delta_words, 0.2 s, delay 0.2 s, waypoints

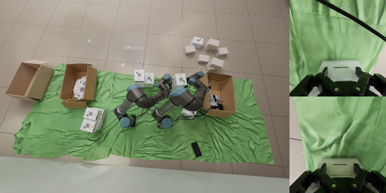R 512 1145 445, -32 95 -2, 7 0 -100, 88. L 365 1145 434, 41 91 3, -6 0 100, 88. Camera 1205, -1 97 23, 100 1 0

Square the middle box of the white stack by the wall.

R left 4 up 3 near 21 cw 16 L right 4 up 1 away 20 cw 16
